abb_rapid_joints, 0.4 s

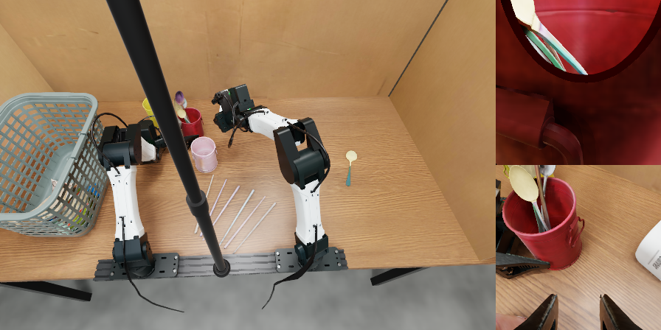R joints 25 117 87 -10 -18 -7, 492 26 145, 53 57 -62, 66 -74 -11, 27. L joints 5 145 76 52 59 16, 541 156 31, 57 -81 -15, -82 -58 2, 89. Camera -181 -49 852, 55 -3 -84, -4 -100 1
T_ROB_R: MoveAbsJ [24.6,117.5,86.7,-9.6,-17.6,-6.7], vmax, fine, tool0;
T_ROB_R: g_MoveTo 26.8;
T_ROB_L: MoveAbsJ [5.1,145.4,75.6,52.4,59.2,15.6], vmax, fine, tool0;
T_ROB_L: g_MoveTo 89.3;

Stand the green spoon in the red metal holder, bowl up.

T_ROB_R: MoveAbsJ [19.1,110.5,82.2,-16.4,-16.1,-4.3], vmax, fine, tool0;
T_ROB_R: g_MoveTo 32.7;
T_ROB_L: g_MoveTo 84.0;
